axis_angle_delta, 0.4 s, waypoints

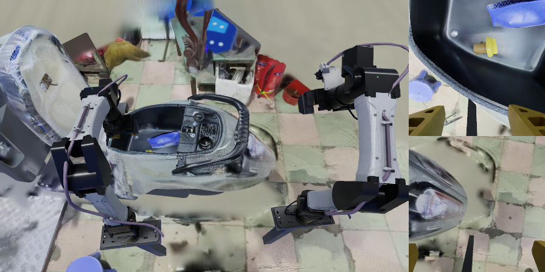R 270 -347 958, 45 1 -89, 3 -100 0, 94. L 343 313 784, 7 -3 -100, 6 -100 3, 53. Camera -162 44 1563, 51 -3 -86, -10 -99 -2

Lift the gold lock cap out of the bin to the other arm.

left position: 4.7 -3.0 -13.5; rotation: -0.05 0.97 0.25 16.8; gripper: 3.4
